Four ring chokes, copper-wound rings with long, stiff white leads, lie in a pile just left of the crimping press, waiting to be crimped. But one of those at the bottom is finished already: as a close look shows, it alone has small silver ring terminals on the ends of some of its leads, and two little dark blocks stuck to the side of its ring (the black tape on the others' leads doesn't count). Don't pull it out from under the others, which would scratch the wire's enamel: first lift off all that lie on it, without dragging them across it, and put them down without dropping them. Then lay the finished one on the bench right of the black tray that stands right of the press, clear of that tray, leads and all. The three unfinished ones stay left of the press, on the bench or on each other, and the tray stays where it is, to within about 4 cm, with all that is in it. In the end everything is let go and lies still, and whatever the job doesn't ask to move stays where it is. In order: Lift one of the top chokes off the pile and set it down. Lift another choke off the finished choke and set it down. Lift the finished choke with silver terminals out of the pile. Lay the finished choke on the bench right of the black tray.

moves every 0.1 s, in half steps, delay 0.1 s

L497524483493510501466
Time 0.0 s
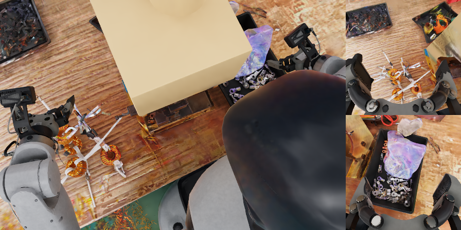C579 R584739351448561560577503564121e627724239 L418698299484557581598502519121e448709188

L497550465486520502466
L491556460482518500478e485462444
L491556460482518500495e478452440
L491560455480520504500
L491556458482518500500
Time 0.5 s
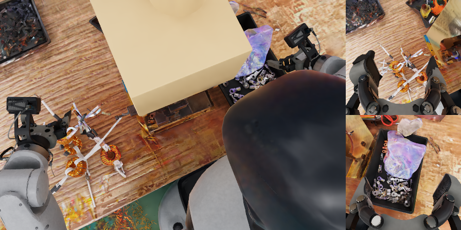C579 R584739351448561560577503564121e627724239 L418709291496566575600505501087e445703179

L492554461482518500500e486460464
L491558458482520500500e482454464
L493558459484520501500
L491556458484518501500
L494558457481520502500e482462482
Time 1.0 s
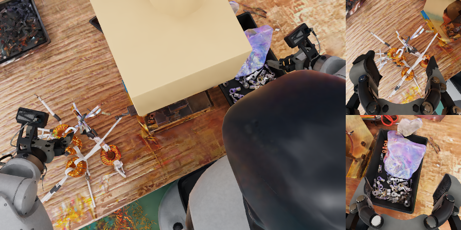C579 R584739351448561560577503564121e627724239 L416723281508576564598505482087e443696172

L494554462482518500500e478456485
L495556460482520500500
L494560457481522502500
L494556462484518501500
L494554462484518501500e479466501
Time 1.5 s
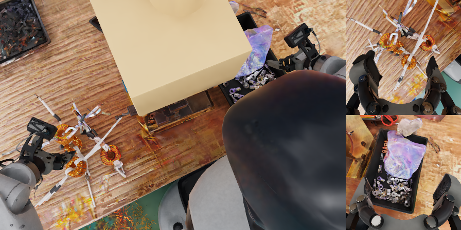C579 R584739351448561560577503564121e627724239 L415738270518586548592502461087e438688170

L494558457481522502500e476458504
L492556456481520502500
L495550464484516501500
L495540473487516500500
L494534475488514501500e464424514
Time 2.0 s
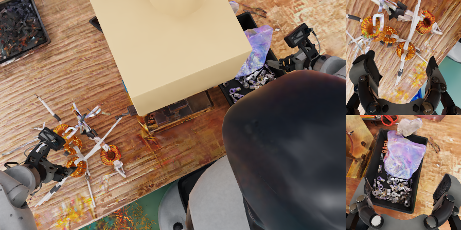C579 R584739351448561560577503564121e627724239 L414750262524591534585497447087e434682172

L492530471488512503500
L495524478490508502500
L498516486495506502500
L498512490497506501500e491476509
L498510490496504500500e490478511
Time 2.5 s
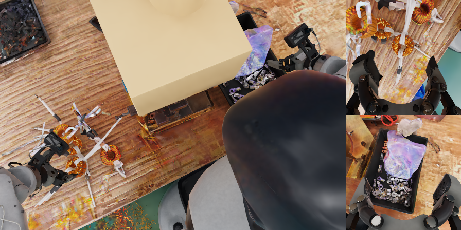C579 R584739351448561560577503564121e627724239 L414756257526593525580494440087e429671175

L494510488495504502500
L496510494
L497510492497504501500
L497510492496504500500e492484512
L496506494
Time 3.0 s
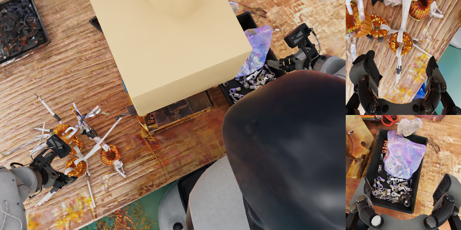C579 R584739351448561560577503564121e627724239 L413759255527594522578492438087e427668177

L496500498
hold
hold
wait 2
L500516500504514506500
L498534499506526512500
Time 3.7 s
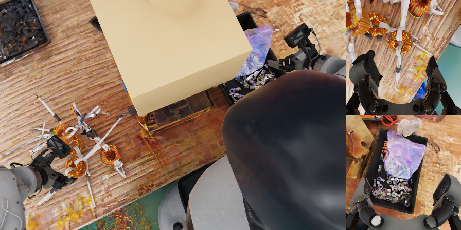C579 R584739351448561560577503564121e627724239 L412760254526594521576493436087e427666178

L504540497505528513500
L501540498505528513500
L504538502507528512500
L507542499506528512500
L509552500501516507500
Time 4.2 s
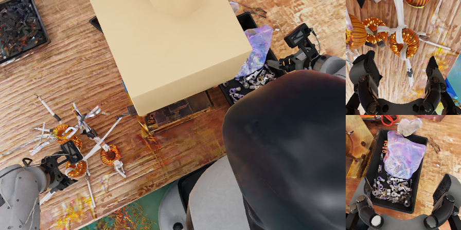C579 R584739351448561560577503564121e627724239 L412769255518596521557507418087e427670179

L513560506
L509550509e500526518
L507536508e498512519
L503524504
L502518505
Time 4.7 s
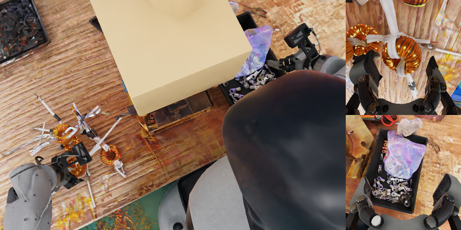C579 R584739351448561560577503564121e627724239 L414782256517596520553508416087e428677182

L503510504500500500460
L502502501500500500460
L500500500500500500460
L501500498500500500460
L501500498500500500460
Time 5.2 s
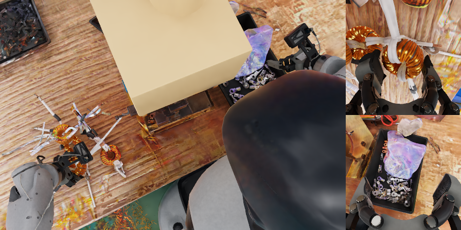C579 R584739351448561560577503564121e627724239 L414783257517596520553508416071e428679183

L501500498500500500460
L501490498
L501480498
L498462504e489462499
L497450507e487454498
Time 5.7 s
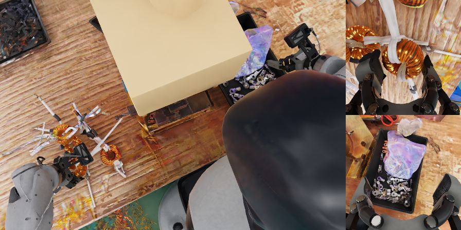C579 R584739351448561560577503564121e627724239 L415781255518597519553507416071e427676182

L494424508
L496406509
L495436511
L493474510
L500496504
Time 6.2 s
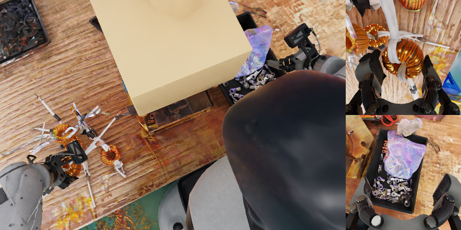C579 R584739351448561560577503564121e627724239 L414766256517597519553507416071e426665180

L499496506
L497496505
L499496506
L497496505
L498496504
L498496504
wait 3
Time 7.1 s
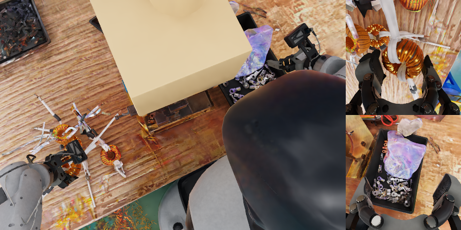C579 R584739351448561560577503564121e627724239 L414765256517596520553508416071e426664180

hold
L475506483502490501490
L450514469502480501490
L441520456497478501490
L446520456499478502490
L444518460501476503490
L448518457499478502490
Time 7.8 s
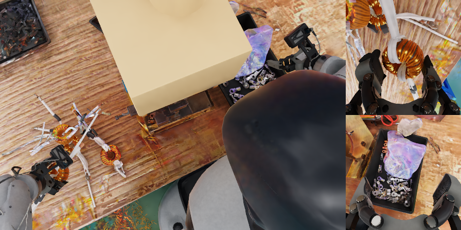C579 R584739351448561560577503564121e627724239 L401768249511596526568511428071e426662178

L447520459500476500490
L443520457500474500490
L445520458499476502490
L455518465498472504490
L458518468497464505490
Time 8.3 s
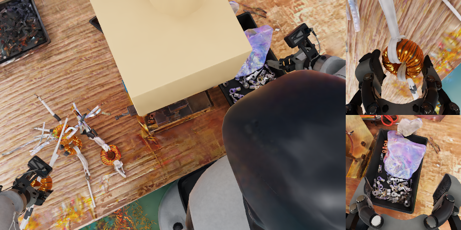C579 R584739351448561560577503564121e627724239 L389771242505596529581513443071e426661178

L458516467495462506490
L459514465495464506490
L464514469495464506490
L462514468495462506490
L465514472495462506490
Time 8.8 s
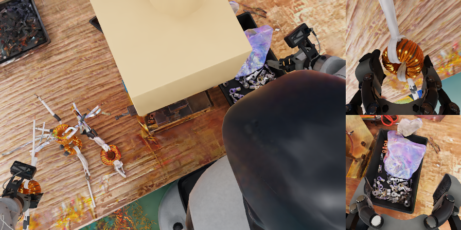C579 R584739351448561560577503564121e627724239 L378774236490596526595517474071e426661177

L465516472495464506490
L467514473497464507490
L464512474497462507490
L466512474497462505490
L464514478497462507490
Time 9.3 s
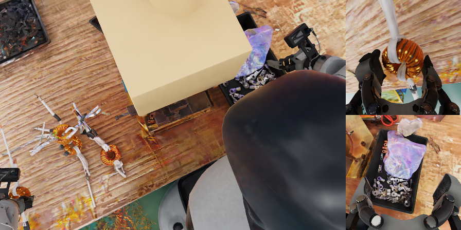C579 R584739351448561560577503564121e627724239 L369777230477596517597523507071e426665178

L467514482497464507490
L469516485497464505490
L474522485494468504490
L479524488490476502490
L484520492491484500490
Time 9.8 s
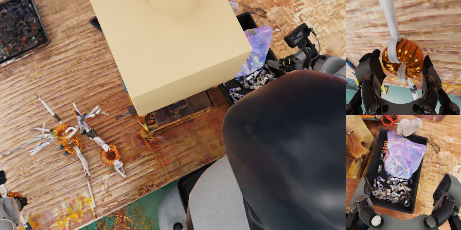C579 R584739351448561560577503564121e627724239 L362782225469595503589528536071e427673181

L485514495493486501490
L487512496493488501490
L491512496495492502490
L493512497495494502490
L494512490494494499490
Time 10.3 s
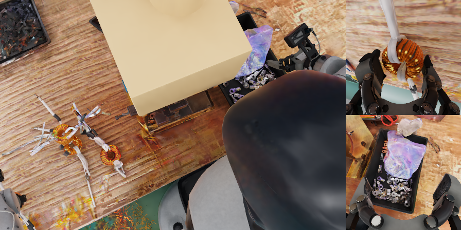C579 R584739351448561560577503564121e627724239 L360786225469595495585530543071e427680185

L495510493496494500490
L495506493496496500490
L496506494496496500490
L497504492
L497504492
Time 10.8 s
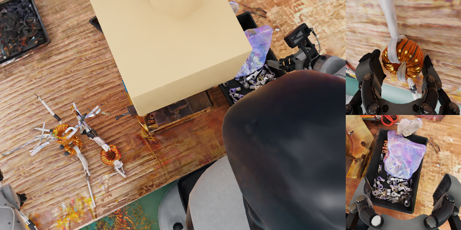C579 R584739351448561560577503564121e627724239 L359788225470595492583530546071e428683188

L497502492
L497502492
L499500493
L499500493
L498500495
L498500495
hold
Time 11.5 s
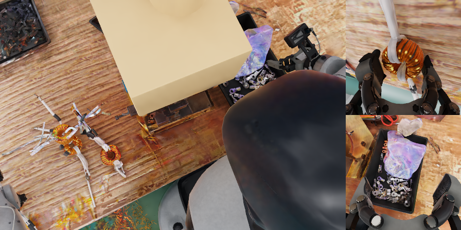C579 R584739351448561560577503564121e627724239 L359788224470595491583531546071e428683188

hold
hold
L500500500500500500523
L500500500500500500523
L500500500500500500519
L504504502500500500505
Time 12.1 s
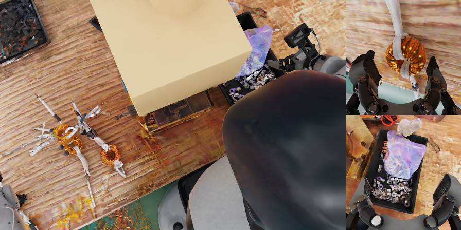C579 R584739351448561560577503564121e627724239 L358788224470595490583531546090e428683188

L504504502
L504504502
L504502502
L510456503
L516410503
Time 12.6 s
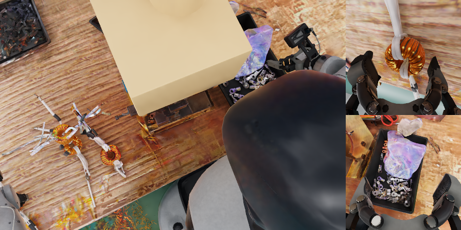C579 R584739351448561560577503564121e627724239 L359786224470595490583531546093e428682187

L517396515500504500500
L525410526501508498500
L528442534503522495500
L523466531503534493500
L525482532503536493500
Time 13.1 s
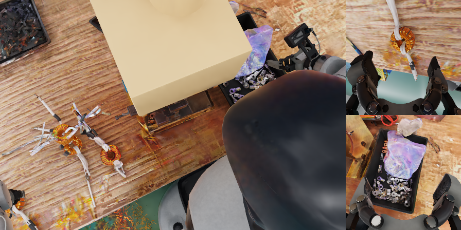C579 R584739351448561560577503564121e627724239 L366766231473596497590527534093e426666180

L525486535503536493500
L529490541504536491500
L525490545505536494500
L526488548507536495500
L529488550506534492500
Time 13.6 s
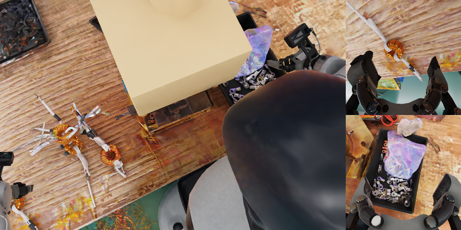C579 R584739351448561560577503564121e627724239 L372764240479598507598520505093e426664180

L527488549506534492500
L525490550506536492500
L524490547506536492500
L525488550506534492500
L525488550505534494500
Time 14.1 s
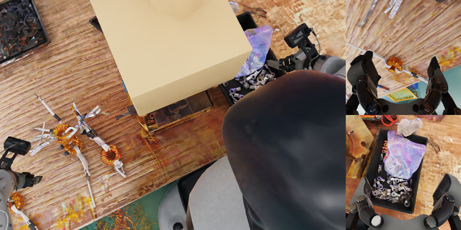C579 R584739351448561560577503564121e627724239 L381761253493598517594511469093e425668183

L527488551508534493500
L527488551508534493500
L523488549506534492500
L527488551506534492500
L524490547505534494500
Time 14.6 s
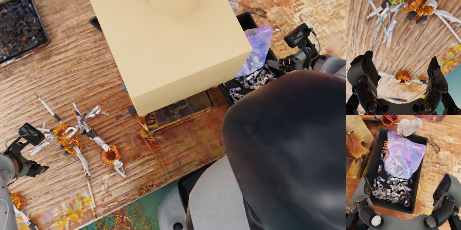C579 R584739351448561560577503564121e627724239 L388759264506597522582508444093e424671188

L524488543503540493500e477420571
L525484545503544493500e480418586
L525478550503550493500e486426593
L518474546503550493500e491440591
L503474530501536498500e498456568
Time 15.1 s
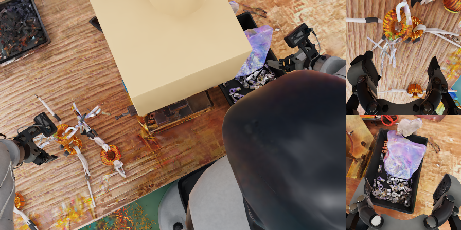C579 R584739351448561560577503564121e627724239 L397759275521595523563505423093e421661202

L498482521500524500500e501474547
L506492521503518499500
L508496520501514498500
L507496517502512496500
L506498512501510498500
